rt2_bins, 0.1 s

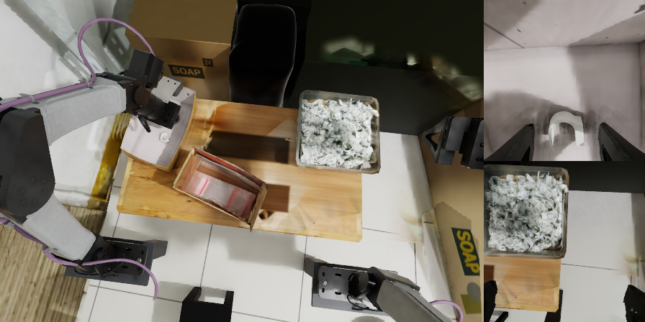R 281 -351 311, 45 2 -89, 3 -100 -1, 90. L 392 233 24, 23 -8 -97, -29 -96 1, 46. Camera 102 -14 701, 26 3 -97, 11 -99 0

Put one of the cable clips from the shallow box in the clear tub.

0 128 128 128 128 128 128 0 128 128 128 128 128 128 123
